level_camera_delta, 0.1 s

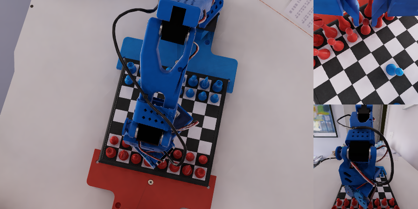R -3 673 86, 1 100 0, -67 0 74, 12. Camera 701, 0 97 23, 100 0 0

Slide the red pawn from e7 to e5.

R503504497500499500499
